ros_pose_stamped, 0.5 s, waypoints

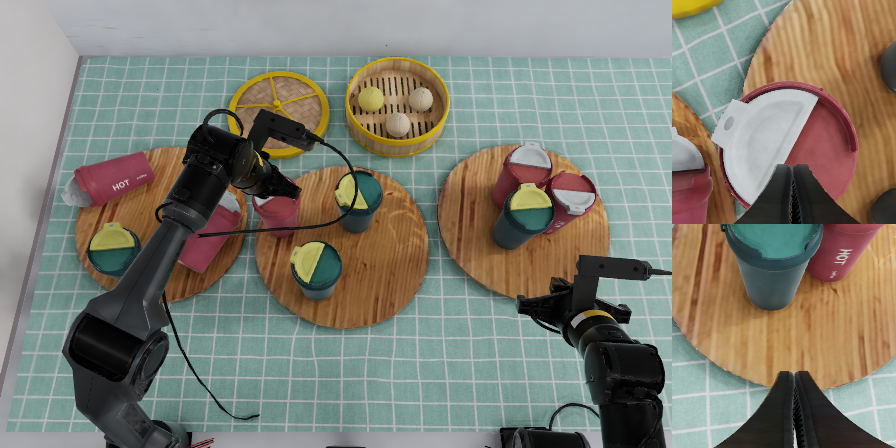R 229 -316 222, 66 -10 -74, -9 -99 5, 0. L 402 130 209, 30 -13 -94, -40 -92 0, 0. Camera 6 1 969, 39 2 -92, 2 -100 -1
right_pose: {position: {x: 0.2291, y: -0.3160, z: 0.2221}, orientation: {x: 0.932, y: -0.035, z: 0.358, w: 0.038}}
right_gripper: {position: 0.0000}
left_pose: {position: {x: 0.4018, y: 0.1297, z: 0.2086}, orientation: {x: 0.965, y: -0.200, z: 0.165, w: 0.034}}
left_gripper: {position: 0.0000}

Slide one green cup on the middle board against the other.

right_pose: {position: {x: 0.2291, y: -0.3162, z: 0.2220}, orientation: {x: 0.932, y: -0.034, z: 0.358, w: 0.038}}
right_gripper: {position: 0.0412}
left_pose: {position: {x: 0.3930, y: 0.1264, z: 0.2131}, orientation: {x: 0.960, y: -0.223, z: 0.168, w: 0.039}}
left_gripper: {position: 0.0411}
